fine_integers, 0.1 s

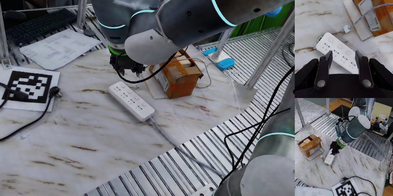R 560 -28 152, 15 -43 -89, -64 -73 24, 47. Camera -21 472 794, 49 -53 -70, -55 -81 23
55994,-2779,15164,25899,-9041,4082,4720

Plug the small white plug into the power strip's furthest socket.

57100,-3263,14443,24788,-10112,4659,4694
